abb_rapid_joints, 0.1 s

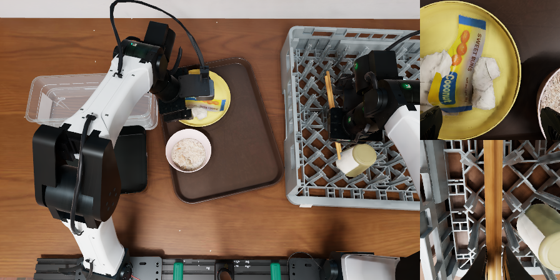R joints 1 89 74 -65 2 4, 307 -256 156, 16 -4 -99, -6 -100 3, 11. L joints -14 116 93 -58 21 70, 402 95 110, 9 -38 -92, -99 -9 -6, 74. Camera 62 37 789, 34 0 -94, 1 -100 0
T_ROB_R: MoveAbsJ [0.9,89.4,73.8,-65.4,2.1,3.9], vmax, fine, tool0;
T_ROB_R: g_MoveTo 10.9;
T_ROB_L: MoveAbsJ [-14.1,115.6,92.9,-57.6,21.3,70.4], vmax, fine, tool0;
T_ROB_L: g_MoveTo 73.6;

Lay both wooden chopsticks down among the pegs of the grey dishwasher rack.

T_ROB_R: MoveAbsJ [-0.3,88.3,72.9,-63.9,0.6,1.9], vmax, fine, tool0;
T_ROB_R: g_MoveTo 7.0;
T_ROB_L: MoveAbsJ [-15.6,117.4,94.6,-56.5,18.6,72.0], vmax, fine, tool0;
T_ROB_L: g_MoveTo 73.3;
